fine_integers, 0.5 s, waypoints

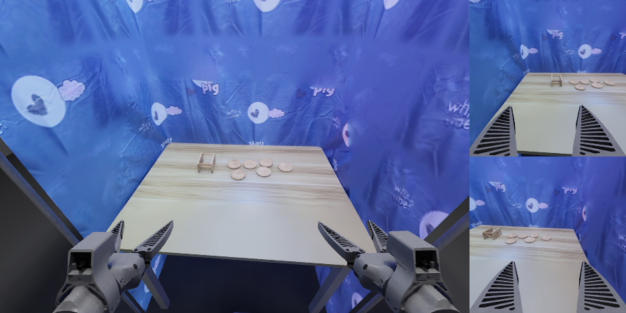R 346 -263 222, 93 -1 -37, 0 -100 2, 118. L 350 258 226, 94 0 -35, 0 -100 -1, 119. Base. Camera 50 26 660, 81 0 -58, 0 -100 0
34605,-26338,22158,25833,227,17595,11843,34956,25804,22579,-25746,107,-17926,11857,0,0,0

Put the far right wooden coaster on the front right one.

34585,-26341,22178,25828,228,17599,11843,34960,25804,22591,-25743,109,-17929,11854,2302,984,0
